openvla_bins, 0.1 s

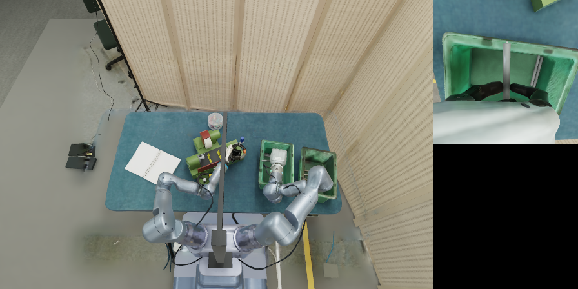R 312 91 1319, 2 41 91, 1 -91 41, 9, tips 1 107 98, -20 121 130, -26 79 87, -42 75 79, -59 69 78. L 155 40 1312, 99 -12 4, -12 -87 48, 22, tips 1 94 114, 21 119 144, 30 69 105, 44 68 91, 58 62 77. Camera 1407, -2 -48 -88

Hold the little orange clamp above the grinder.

135 135 130 120 129 131 0 128 128 128 128 128 128 128 128 128 128 128 128 128 128 128 128 128 128 128 128 128 0 128 128 128 128 128 128 128 128 128 128 128 128 128 128 128
